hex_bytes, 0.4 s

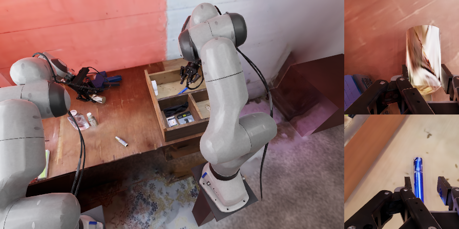R 73 790 849, -41 79 -45, -73 0 68, 39. L -469 833 770, 53 85 -4, -24 10 -97, 43. Camera 857, 0 79 61, 100 0 0

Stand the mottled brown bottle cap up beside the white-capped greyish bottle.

8008008008008008008D1A998657F47904CA745F7A
